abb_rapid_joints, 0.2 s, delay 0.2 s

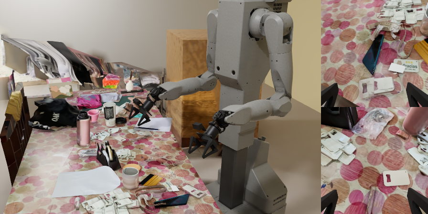R joints 7 -10 1 97 -1 -42 2, 583 -277 135, 75 -3 -66, 7 -99 13, 89. L joints -5 9 0 -98 -1 39 -1, 606 304 178, 81 12 -58, 1 -98 -19, 89. Torso joints -135. Base. Camera 1517 1301 889, -54 -77 -34, -82 58 0
T_ROB_R: MoveAbsJ [6.5,-10.0,1.3,96.7,-0.8,-41.6,2.2], vmax, fine, tool0;
T_ROB_R: g_MoveTo 89.1;
T_ROB_L: MoveAbsJ [-5.1,9.4,0.5,-98.4,-1.1,39.2,-0.9], vmax, fine, tool0;
T_ROB_L: g_MoveTo 89.3;
Set_torso [-135.0];
Set_base [0.0,0.0,0.0];

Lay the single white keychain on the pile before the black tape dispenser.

T_ROB_R: MoveAbsJ [2.3,-22.2,7.1,92.8,0.1,-42.6,15.2], vmax, fine, tool0;
T_ROB_R: g_MoveTo 79.6;
Set_base [-0.1,0.0,0.0];
